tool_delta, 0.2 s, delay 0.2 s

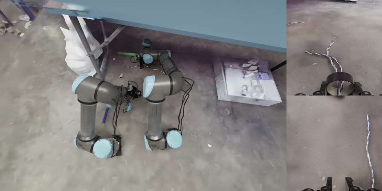R 27 991 752, -13 99 -3, -28 -1 96, 24. L 17 1044 472, 81 57 13, 16 0 -99, 44. Camera 1068, 5 92 40, 100 -5 0

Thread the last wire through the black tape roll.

R482575515501506501499 L500500500500500500461
